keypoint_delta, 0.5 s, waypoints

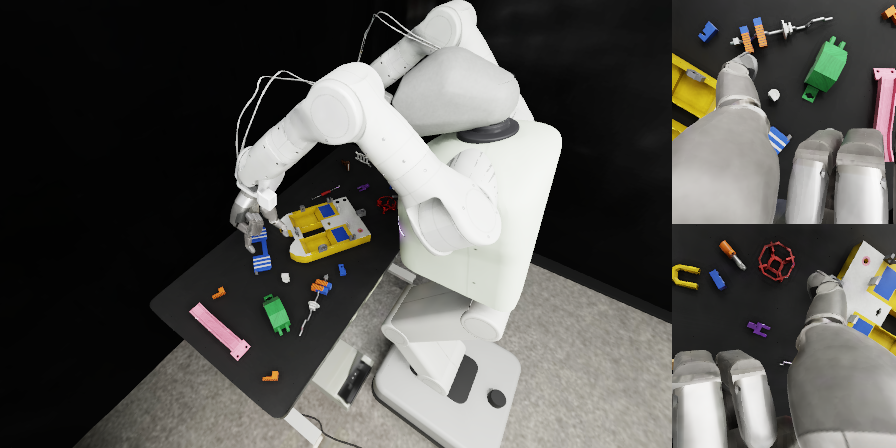R 165 653 1048, 55 75 -37, 8 -48 -87, 95, tips -62 -45 198, -63 -160 196, -24 -79 96, -4 -83 91, 16 -88 80. L -187 663 533, 46 74 -49, -89 39 -25, 95, tips -57 44 199, -60 156 197, -25 76 100, -5 79 94, 14 83 85. Camera 935, 0 74 67, 100 0 0

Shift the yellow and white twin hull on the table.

R487509486500478467506531563t512476501i514532504 L500500500500499500500499500
